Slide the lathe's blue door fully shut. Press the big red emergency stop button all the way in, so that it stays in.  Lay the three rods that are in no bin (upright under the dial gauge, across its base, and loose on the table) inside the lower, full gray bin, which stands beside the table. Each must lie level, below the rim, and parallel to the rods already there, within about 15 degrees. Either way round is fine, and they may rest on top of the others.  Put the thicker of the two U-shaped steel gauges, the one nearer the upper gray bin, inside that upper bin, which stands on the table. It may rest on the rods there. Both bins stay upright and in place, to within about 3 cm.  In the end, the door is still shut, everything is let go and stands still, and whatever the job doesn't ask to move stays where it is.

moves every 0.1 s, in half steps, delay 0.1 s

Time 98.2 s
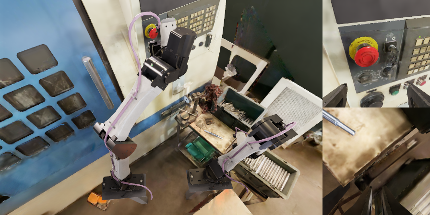C556 R598744341503588548598489514012 L492591385474515595597500526066

R396486626522440489505
R393490621522442494507
R390498618519442497505
R395498621519440499500
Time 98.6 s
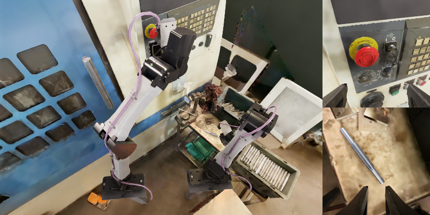C556 R580744359490584553587482545021 L492591385474515595597500526066

R399494624521438499500
R403492615520436501500
R401496600515436504500
R405500578511440507500
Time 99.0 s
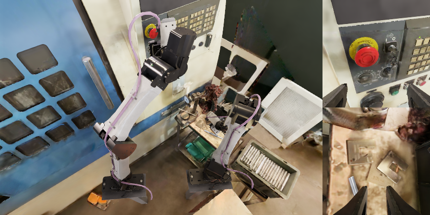C556 R567743381475580555568474569021 L492591385474515596597500526066

R406504564508446508500
R416506542504458509500
R426508530502466509500
R440508515500478508500
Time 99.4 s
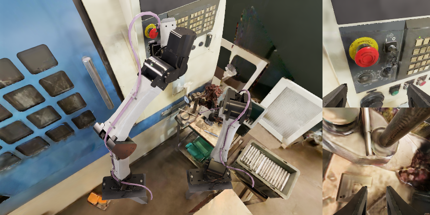C556 R556743392463577551550471581021 L492591385474515596597500526066

R452506508500486508500
R465504501500490508500
R473502499500494508500
R479500501500494508500
